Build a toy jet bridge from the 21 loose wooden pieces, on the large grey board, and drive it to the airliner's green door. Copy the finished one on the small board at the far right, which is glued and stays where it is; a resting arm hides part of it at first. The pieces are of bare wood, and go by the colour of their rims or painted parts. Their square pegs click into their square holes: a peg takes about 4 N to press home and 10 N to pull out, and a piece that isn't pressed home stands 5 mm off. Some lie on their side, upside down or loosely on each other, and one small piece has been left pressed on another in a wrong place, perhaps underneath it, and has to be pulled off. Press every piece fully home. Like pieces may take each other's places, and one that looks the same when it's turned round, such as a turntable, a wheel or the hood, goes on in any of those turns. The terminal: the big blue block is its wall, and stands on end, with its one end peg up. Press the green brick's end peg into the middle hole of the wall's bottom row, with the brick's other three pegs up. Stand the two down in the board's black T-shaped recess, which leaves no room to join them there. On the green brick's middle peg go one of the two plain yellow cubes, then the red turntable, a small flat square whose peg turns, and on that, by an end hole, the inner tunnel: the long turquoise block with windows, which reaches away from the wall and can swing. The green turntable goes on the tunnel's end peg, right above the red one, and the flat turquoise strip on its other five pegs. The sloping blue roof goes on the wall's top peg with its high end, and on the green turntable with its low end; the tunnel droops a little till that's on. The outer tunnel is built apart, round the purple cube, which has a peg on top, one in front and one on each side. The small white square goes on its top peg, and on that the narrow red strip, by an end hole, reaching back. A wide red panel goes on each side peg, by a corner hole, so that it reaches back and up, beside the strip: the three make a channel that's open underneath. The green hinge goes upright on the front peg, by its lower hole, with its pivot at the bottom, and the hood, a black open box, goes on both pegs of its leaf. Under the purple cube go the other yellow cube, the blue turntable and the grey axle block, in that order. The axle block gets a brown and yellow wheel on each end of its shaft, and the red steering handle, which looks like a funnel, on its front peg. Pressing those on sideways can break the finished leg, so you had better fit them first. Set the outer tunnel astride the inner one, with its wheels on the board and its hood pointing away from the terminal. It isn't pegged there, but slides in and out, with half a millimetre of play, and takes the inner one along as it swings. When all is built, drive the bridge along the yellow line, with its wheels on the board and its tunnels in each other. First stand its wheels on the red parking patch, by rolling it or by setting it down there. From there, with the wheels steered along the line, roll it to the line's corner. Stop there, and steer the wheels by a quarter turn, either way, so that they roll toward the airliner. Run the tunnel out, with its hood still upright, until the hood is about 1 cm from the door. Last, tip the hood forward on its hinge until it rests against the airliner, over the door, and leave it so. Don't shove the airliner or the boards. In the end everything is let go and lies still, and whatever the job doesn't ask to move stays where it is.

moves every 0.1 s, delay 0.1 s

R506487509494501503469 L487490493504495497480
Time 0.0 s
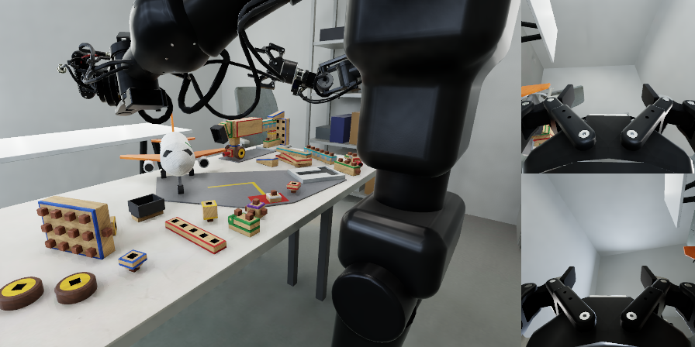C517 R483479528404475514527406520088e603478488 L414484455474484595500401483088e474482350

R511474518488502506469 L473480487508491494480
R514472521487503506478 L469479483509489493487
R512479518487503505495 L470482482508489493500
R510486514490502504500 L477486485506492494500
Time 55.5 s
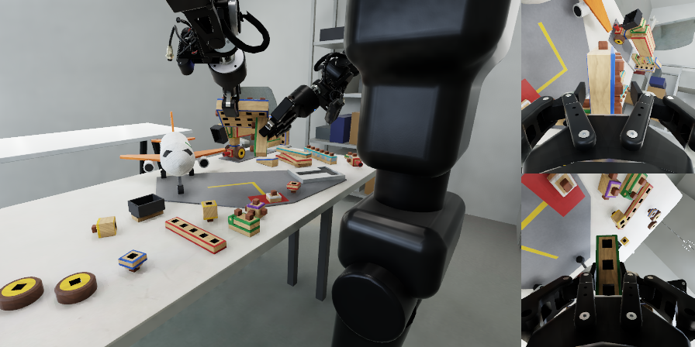C517 R496533432425556463503558581032e590461491 L481512445506560579503420560062e467444337

L501506509
L501505508
L501503507
L501501505
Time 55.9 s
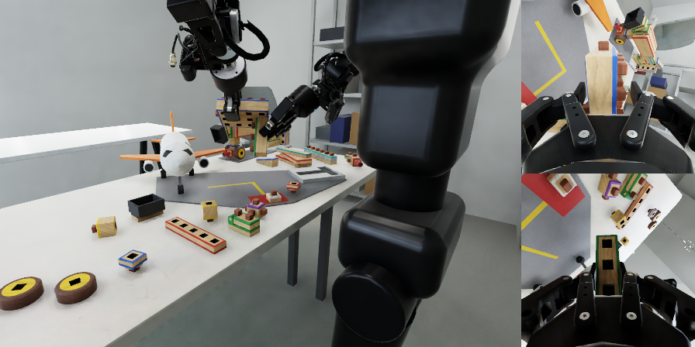C517 R496533432425556463503558581032e590461491 L482514448506561579503420560062e466446341

L501502505
L500503506
L500503506
L500501504500499500460
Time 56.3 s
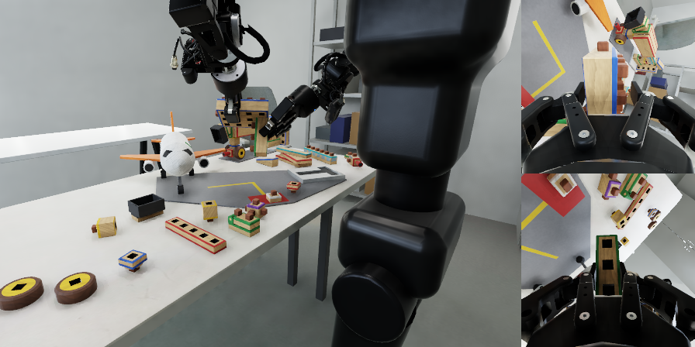C517 R496533432425556463503558581032e590461491 L482515450505561579503420561057e466446342

L501500502500499500460
L501499501500500500460
L502499500500501500460
L502499500500501500460
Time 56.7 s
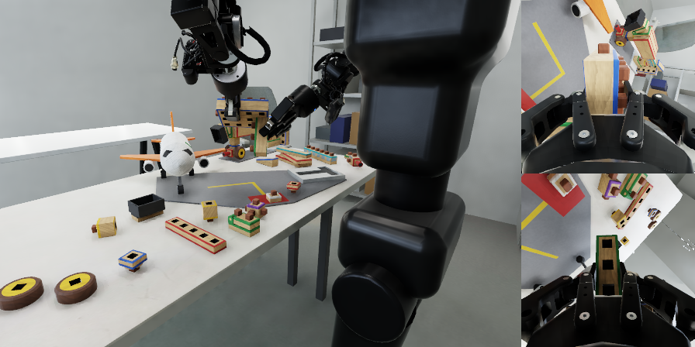C517 R496533432425556463503558581032e590461491 L481515450504561579503421561044e466447343

L502499500500501499460
hold
hold
hold
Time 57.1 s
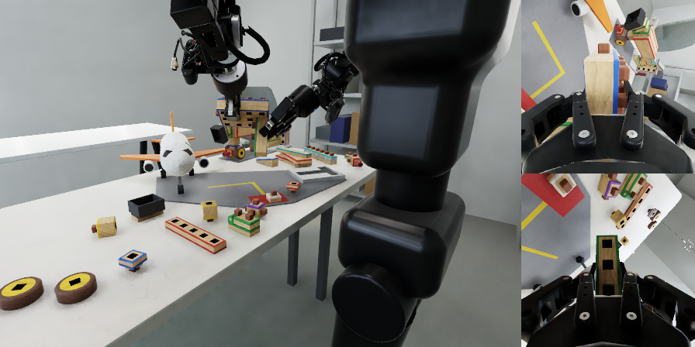C517 R496533432426556463503558581032e590461491 L482515450505561579503421561044e466447343

hold
R500501500500501500520
R500501499500501500520
R511493505500500500517
R524485510 L497500501
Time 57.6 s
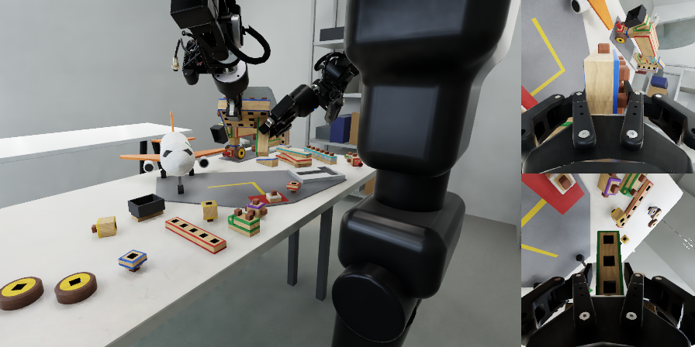C517 R497531432425555463503559581050e592459492 L483515450506561579503421561044e466447343

R524484515 L497500501
R520484518506497502508 L498500501
R519482522512493505508
R512487518509496504506
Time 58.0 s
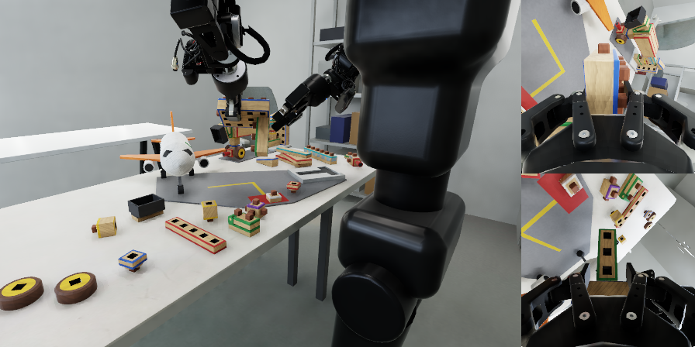C517 R505524438425555463496552586056e602452494 L482515450506561579503421561044e466447343

R509490516509495505500
R509488516512491506500
R508488520514491507500 L502497502503505506490
R506487519515492508500 L505495504505511511490
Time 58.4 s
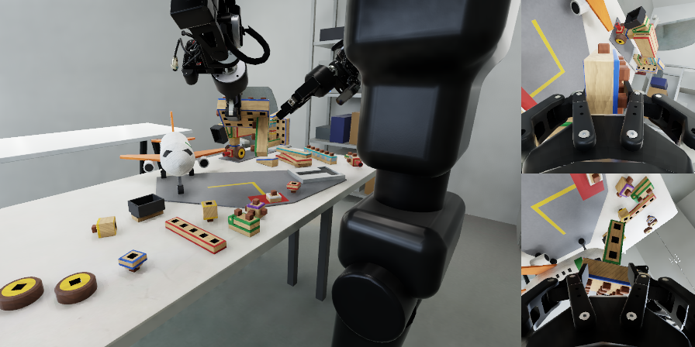C517 R508518445424554463481536591057e609446494 L482515450506559580507420559044e466447343

R507489517515492507500 L507496503505514511490
R506489515514491507500 L507496503506514512490
R505489513514491507500 L506496502505513512490
R504490514514491507500 L508497502505513512490
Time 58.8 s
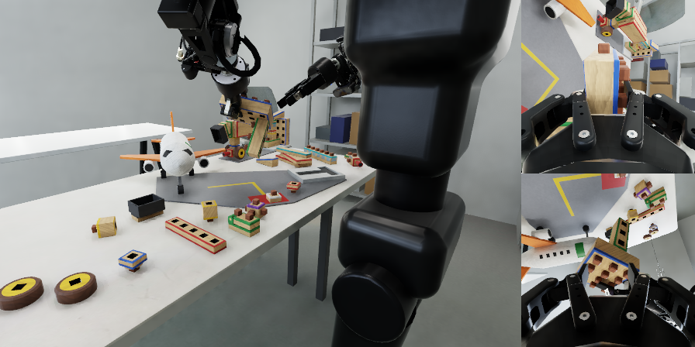C517 R511514450423553464466513593057e614442493 L486512452513554583532418548044e466446344

R503490512514491507500 L507497502505514512490
R503491512514491507500 L508498501504514512490
R502491510514491507500 L507498501503513512490
R502492510514491507500 L508498500503514512490
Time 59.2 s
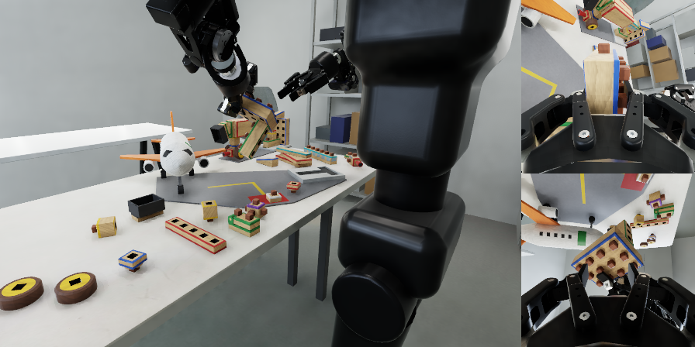C517 R512509455423553464450487586057e618439492 L491510453521551583557424532044e466444346

R501492508514491508500 L507499499503514512490
R501493508514491508500 L506500499503514513490
R501494506514491507500 L507500499502514513490
R500494506514491507500 L507501499502514512490
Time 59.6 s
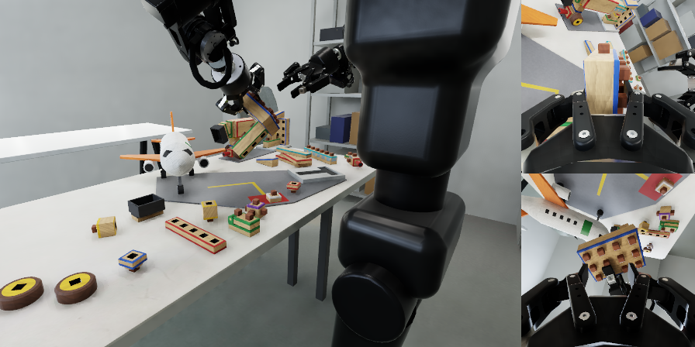C517 R512506457423552464441463572057e620438491 L495510452529552580575435515044e467442348

R500494504514490507500 L506501498502514512490
R500494504514491507500 L505502497501514513490
R500495503514491507500 L505502497500514513490
R500495502514490507500 L505503497500513513490
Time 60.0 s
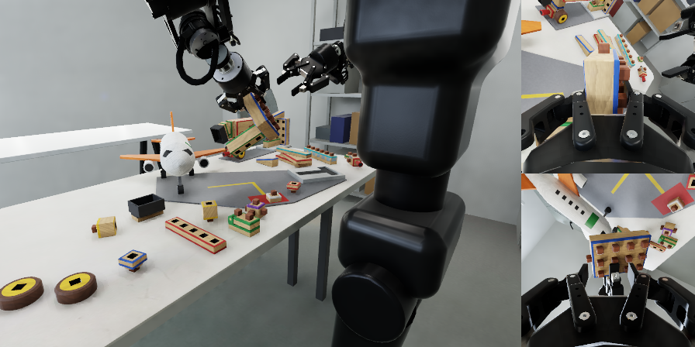C517 R512504459423552463437443553057e621437491 L499511451535557574586450497044e468439351

R499496502513490507500 L504503497500513514490
R499496502513490507500e503504500 L504503496500514514490
R499496501514490507500e503504500 L502503497499513514490e502494506
R499496500513490507500 L501504496499513514490e503494507
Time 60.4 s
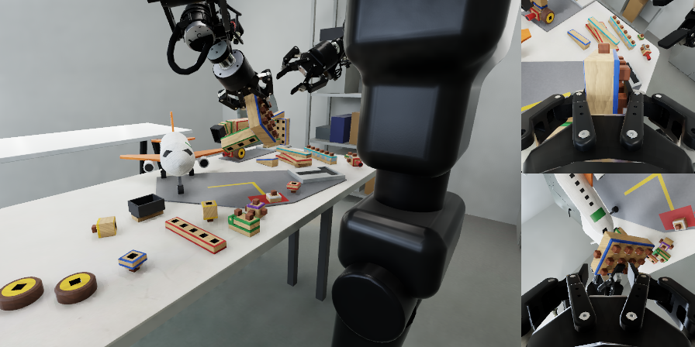C517 R511502459424552462437428529057e621437491 L501514448537565566592468480044e469436354

R499497500513490507500 L500503497499513514490
R499497500513490508500 L500504496498512514490
R499496498513490508500 L499504496498512515490
R499497498513490507500 L498505495498512515490
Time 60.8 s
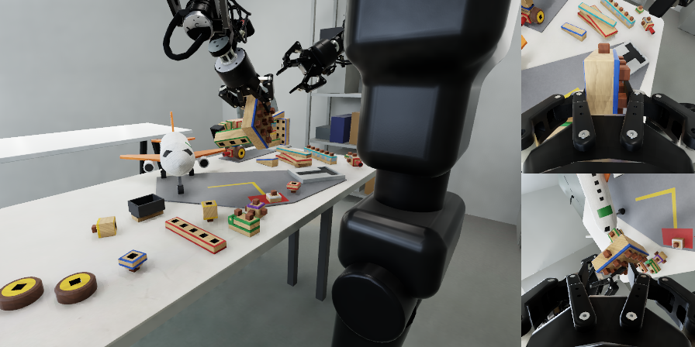C517 R511501460424552461442419504057e621437491 L502516446534574558592486463044e471433357

R499498498508494504500 L498502498498507509490
R499498499 L499500500499502503490
hold
hold
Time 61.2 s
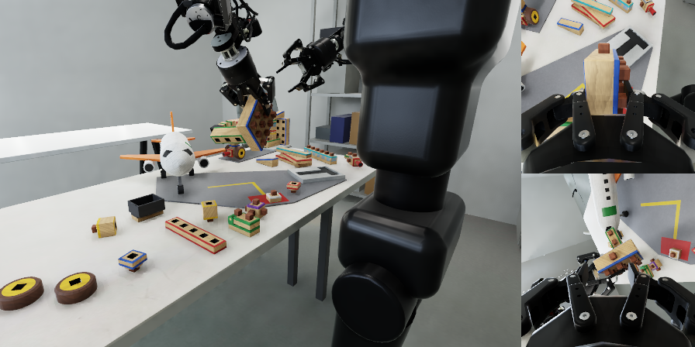C517 R510501460424552461444417498057e621437491 L502516445533576556591490459044e472430359

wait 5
R500500499505495503500 L498502498499504506490
R500499498511491506500 L497504496498509512490
R500499500514490506500 L497504495497512515490
R500498499514489506500 L497504495496511515490
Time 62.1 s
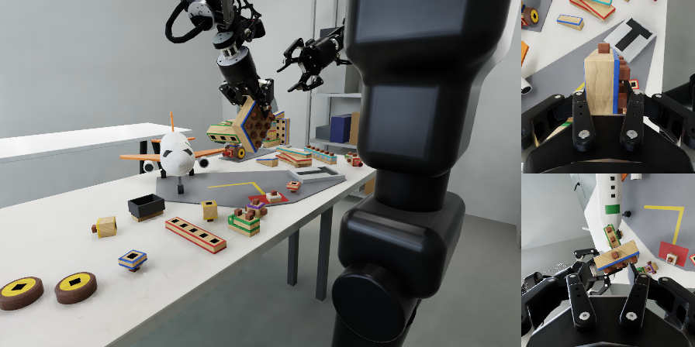C517 R511501459426553460451415478057e621437491 L500519443526583550586504449044e475427362

R499498499514489507500 L496504495496511516490
R499498499514489507500 L494503496496511516490
R500499499514489507500 L493502496496510516490
R500499500514489507500 L492502496496509516490
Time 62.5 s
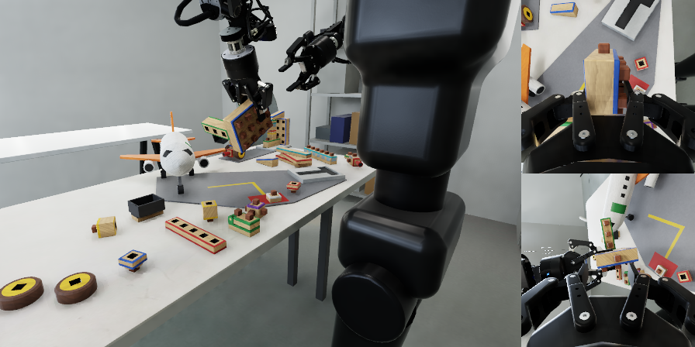C517 R510500458427554459463418457057e620437491 L498521441515589544576518438044e478423366

R500500499514489506500 L496501497498505510490
R500501499514489506500 L499500499499502503490
R499501499514488507500
R499501499514488506500
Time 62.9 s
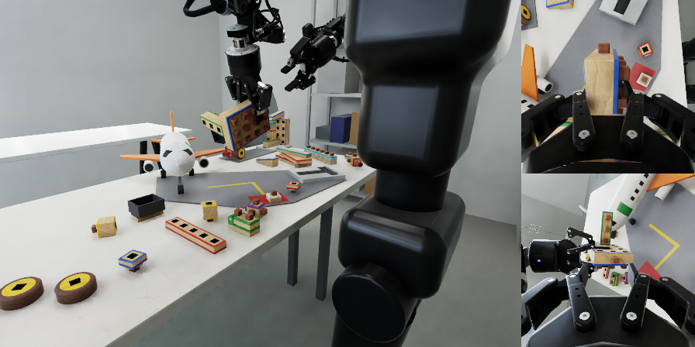C517 R511500458429556458480426435057e619437491 L497521440510591541571522433044e480421368

R500502499514489506500
R499502498514489506500
R499504498513489506500
R499504498513488506500
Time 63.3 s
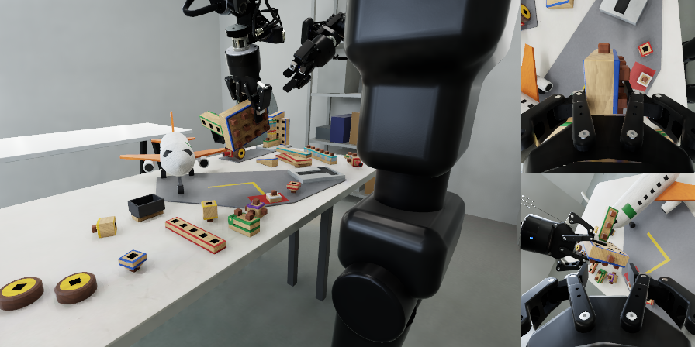C517 R511502457432559458498440420057e618437491 L497521441510591541571523434044e480421368

R498505499514488506500
R498505498514488505500
R497505497514488505500
R497506497514488506500
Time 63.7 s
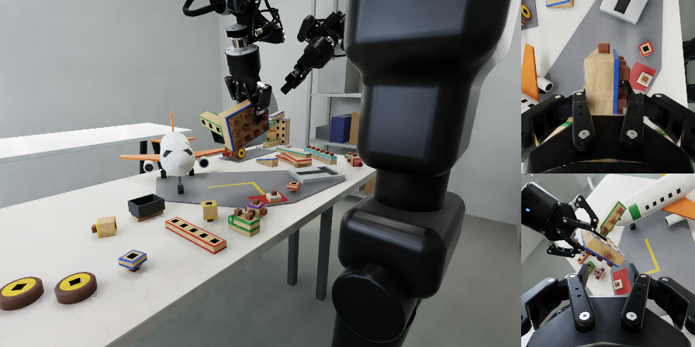C517 R510504456435564459519461410057e614437492 L497521441509591541571523434044e480421368

R497507497514488505500
R497509497514488504500
R496510497514488505500
R496511496513488505500
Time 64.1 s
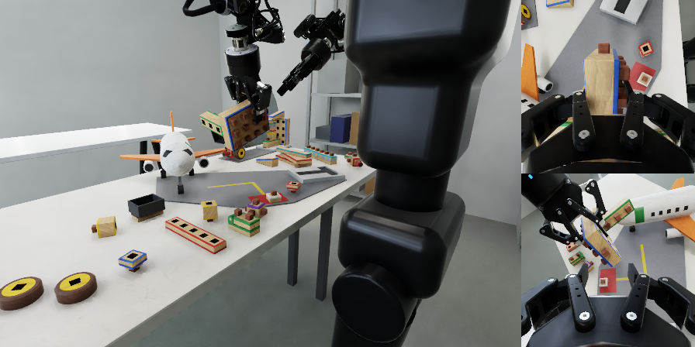C517 R509508454437567461537482409057e610437492 L497521441509591541571523434044e480421368

R495512495513487504500
R494512495514487504500
R493513495514488504500
R493513495514488503500
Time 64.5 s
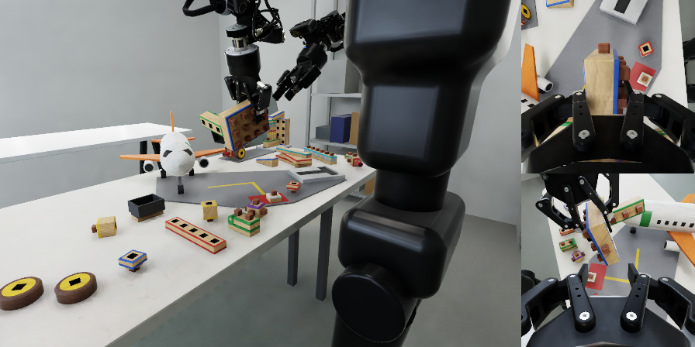C517 R507512452440571463552500415057e605437492 L497521441509591541571523434044e480421368

R492514495514487503500
R491514495513488503500e482505500
R495510496508493502500e489506500
R495507496504496501500
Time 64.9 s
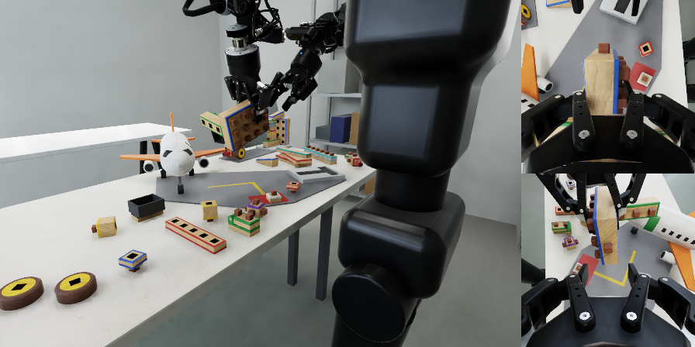C517 R504517451443575467564516425057e599438492 L497521441509591541571523434044e480421368

R494507497504497501500
R494508497503497501500
R496508498503498500500
R497507499503498500500
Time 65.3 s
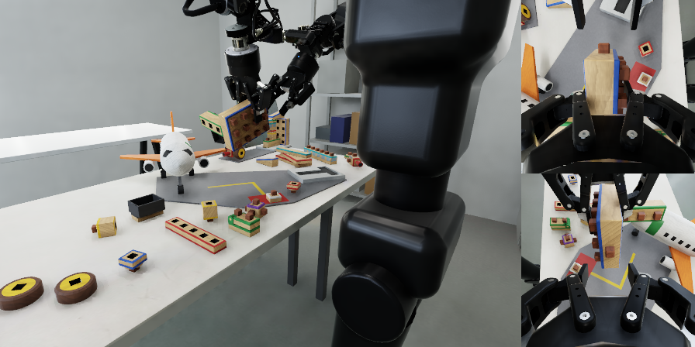C517 R502520449443576468567520428057e595439492 L497521441509591541571523434044e480421368

R496507499503498501500
R496507499502498501500
R498505499
R499502500
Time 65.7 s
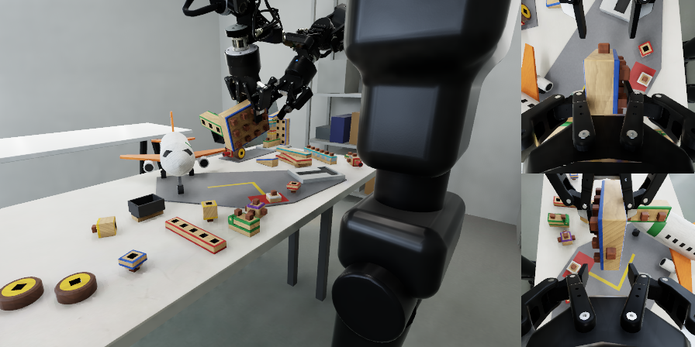C517 R501522448443576469568522431057e593440492 L497521441509591541571523434044e480421368

hold
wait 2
R495508498
R491513496
R492513495
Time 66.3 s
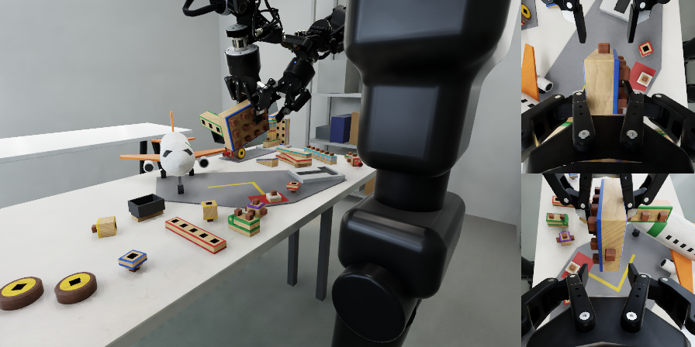C517 R499524448443576468568522431057e591441491 L497521441509591541571523434044e480421368

R493510496
R494509496
R495508497
R496506498
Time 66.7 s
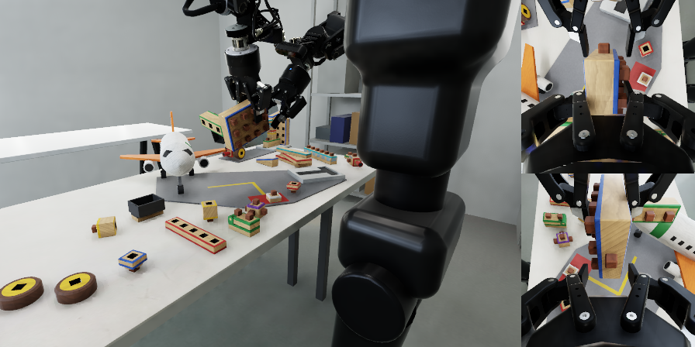C517 R496528446443576468569522431057e587444491 L497521441509591541571523434044e480421368

R497504499
R497504499
R496505498
R496506498
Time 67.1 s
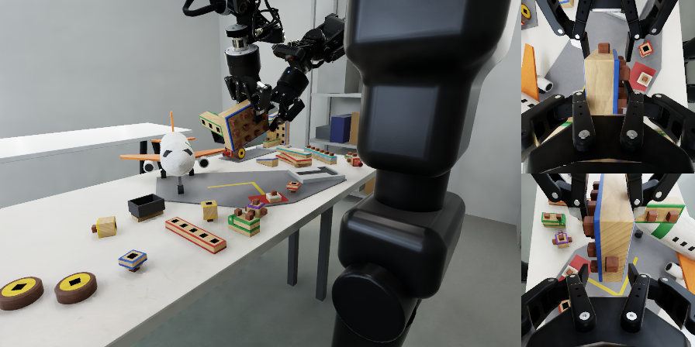C517 R495529445443576468568522431057e585445490 L497521441509591541571523434044e480421368

R497504499500500500460
R499502500500500500460
R500501501500500500460
R499500501501501500460
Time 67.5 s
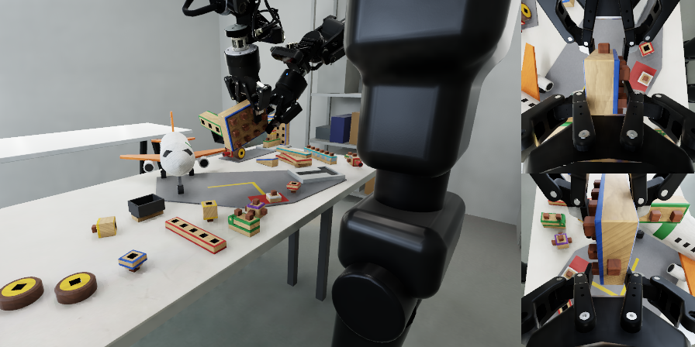C517 R494530445444576468569522431044e584446490 L497521441509591541571523434044e480421368

R499500502501501500460
R500500502500500500460
R500500501
hold
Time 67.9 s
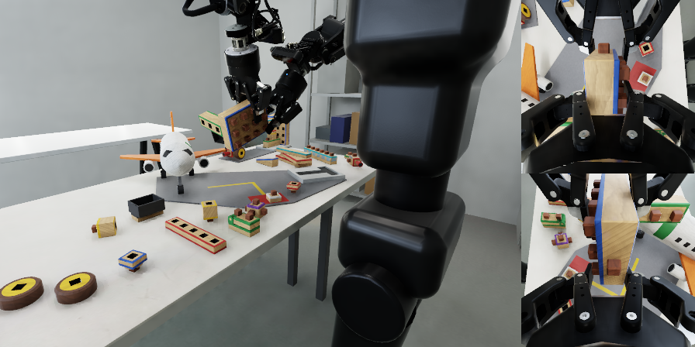C517 R494530444444576468569522431044e584446490 L497521440509591541571523434044e480421368

hold
hold
L500500500501500500520
L500500500501500500520
L499487494500500500517
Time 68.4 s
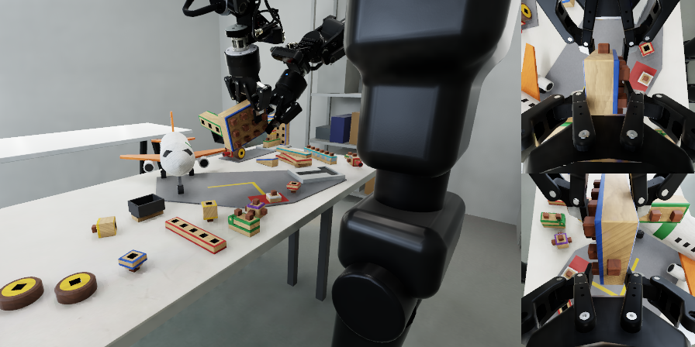C517 R495531445444577469569522431044e584446490 L497521440510591541571523433060e481419366

L496475489
R509505504506495499490 L493466487
R519510508512491497490 L493465486
R515507506508493497490 L494477492
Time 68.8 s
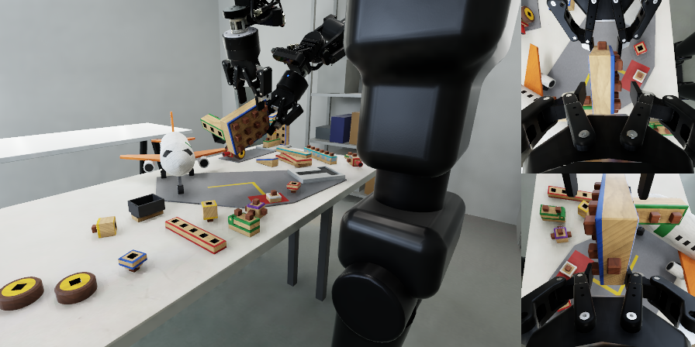C517 R499534447448581472574526438044e584444490 L496509435510591541571522433061e481415360

R515506507509493497490 L495491498
R520509513513490497490 L497500499
R526510515515489496490 L498501499
R526509516515489496490 L498500499
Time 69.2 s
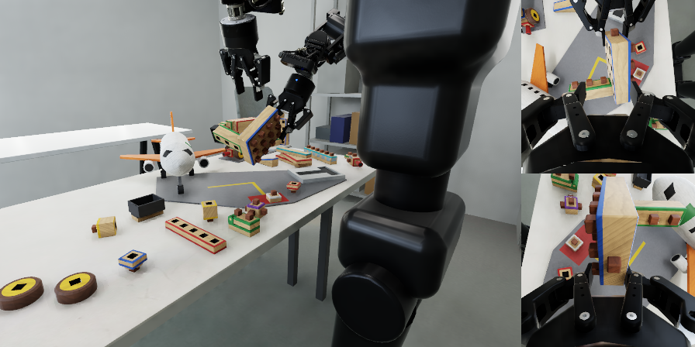C517 R507537452454587480581532451044e585440489 L496508435510591541571523433061e482413358

R526508517515488496490 L498500499
R527507519515489496490
R527506522515489496490
R527505523515489496490e498477492
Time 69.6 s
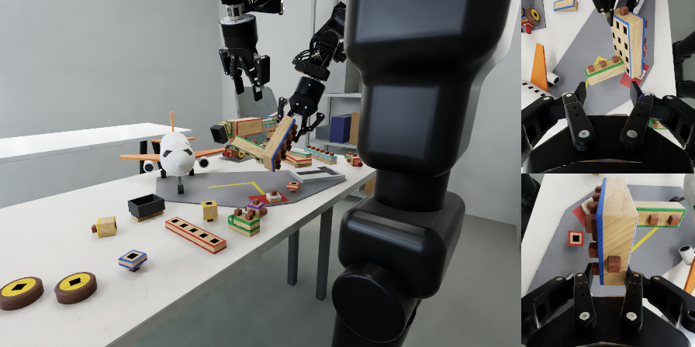C517 R518541460462592492590535473044e586434488 L495508435509591541571523434061e482413358

R527504524515489496490e496475490
R526502525516488496490
R516501514509493498490
R516500515509494497490
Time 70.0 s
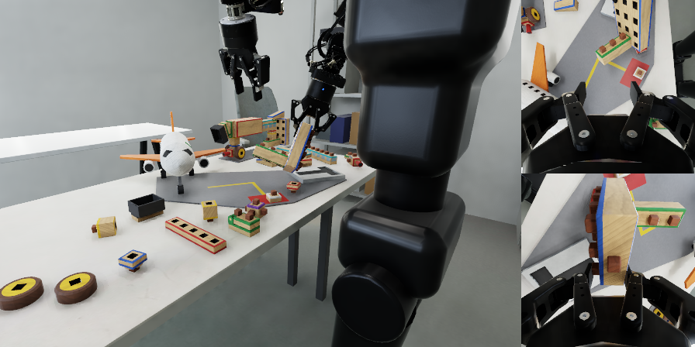C517 R528543469467594505594533492044e585427485 L495508435509591541571523434061e482413358

R521499523512491497490e493479486
R518499519509494497490e490479484
R518497519510493497490
R520496523513491497490
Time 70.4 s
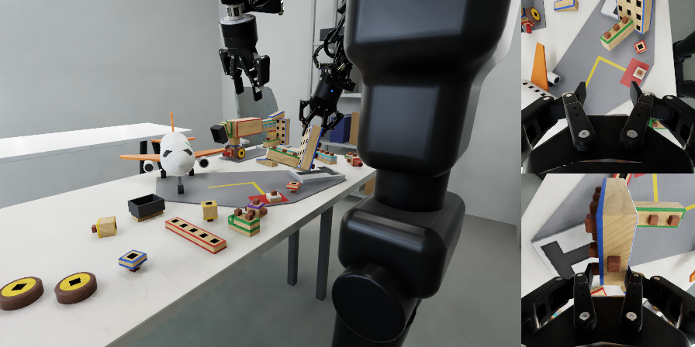C517 R535542477469594515595531506044e583421481 L495508435509591541571523434061e482413358

R520498520510494496490
R518495520510494496490
R521493524512493496490e477484472
R521494522511493496490e478488474
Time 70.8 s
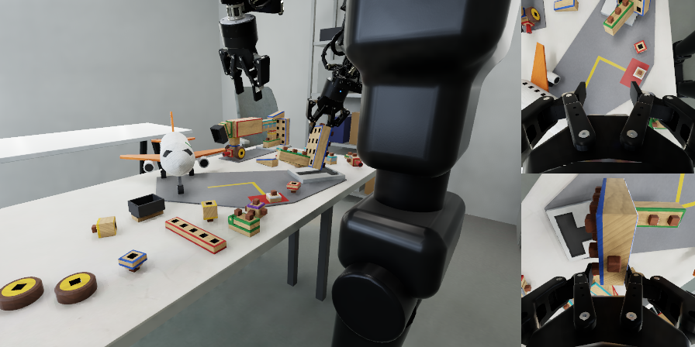C517 R544541487472592526595524518044e578416474 L495508435509591541571523434061e482413358

R518494521511494496490
R517494519510495497490
R516495517508496497490
R513496514507497497490
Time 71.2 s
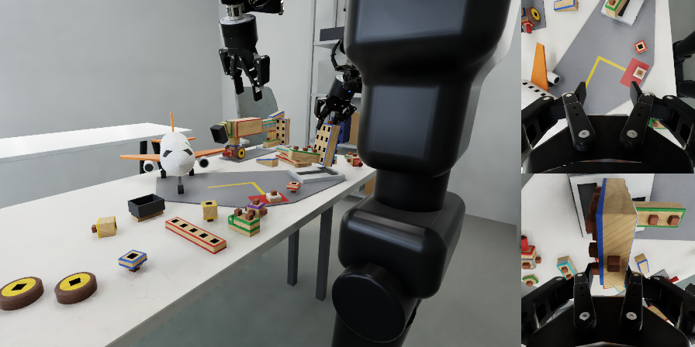C517 R551539494473589536595517527044e572413468 L495508435509591541571523434061e482413358

R509496511505498498490
R505502505503499499490e483506488
R503507502e480510488
R503509501
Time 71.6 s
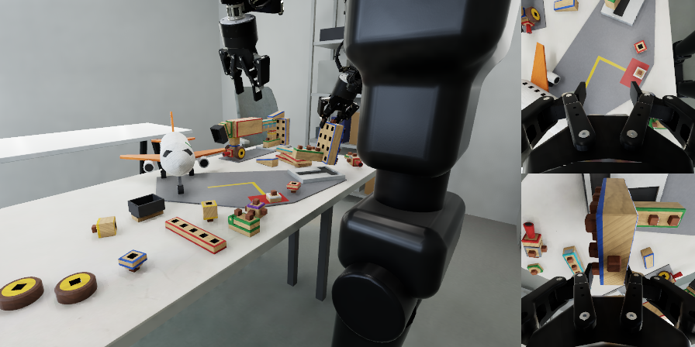C517 R553540497474588539594515529044e567415464 L495508435509591541571523434061e482413358

R502508502
R501507502e487510494
R501507501e486511492
R502505502
